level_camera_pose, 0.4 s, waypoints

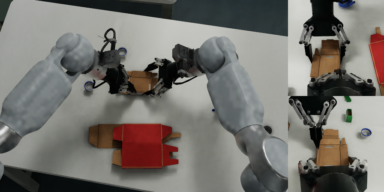R 0 1197 541, -67 74 4, 6 0 100, 80. L -29 1181 504, 50 87 -3, -7 1 -100, 2. Camera 1204, 0 92 38, 100 0 0
R500799385433574504506500600080 L493795376550587497493501400002

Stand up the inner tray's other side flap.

R500796384433574504506500600065 L493795376550587497493501400000
